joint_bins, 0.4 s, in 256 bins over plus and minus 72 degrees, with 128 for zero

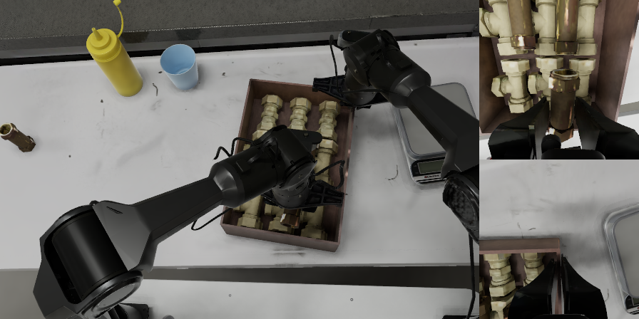R joints 25 117 -92 -8 59 39, 413 -122 75, 17 -2 -98, -15 -99 0, 4. L joints -53 104 -77 -3 63 -41, 208 -6 100, 1 -5 -100, -21 -98 5, 31. Camera 4 1 845, 35 11 -93, 4 -99 -11

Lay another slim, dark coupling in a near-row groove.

128 128 128 128 128 128 0 127 129 128 128 128 126 0
